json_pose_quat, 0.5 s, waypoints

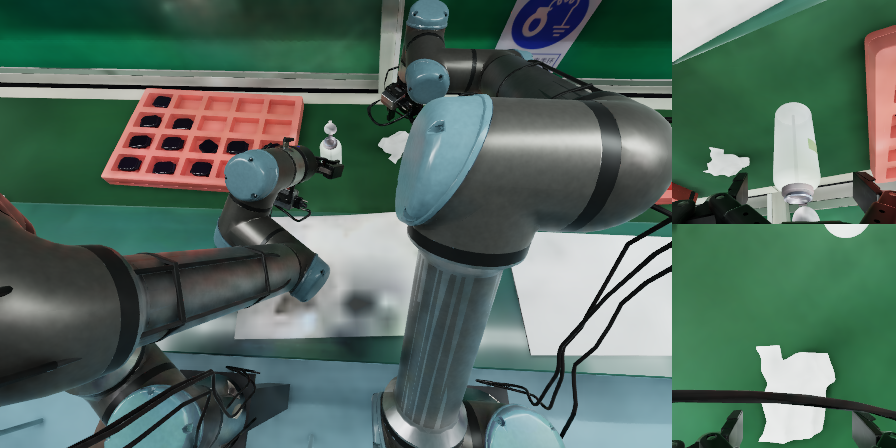R 710 -147 55, 0 0 -100, 73 69 0, 87. L 555 66 121, 66 -26 -71, 37 93 0, 88. Camera 82 -11 752, 43 4 -90, 5 -100 -3
{"right": {"position": [0.710, -0.147, 0.055], "rotation": [0.001, -0.397, -0.918, 0.001], "gripper": 0.087}, "left": {"position": [0.555, 0.066, 0.121], "rotation": [0.376, 0.173, 0.908, -0.072], "gripper": 0.088}}

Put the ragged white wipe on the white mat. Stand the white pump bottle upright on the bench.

{"right": {"position": [0.724, -0.160, -0.001], "rotation": [0.001, -0.396, -0.918, 0.000]}, "left": {"position": [0.610, 0.045, 0.061]}}
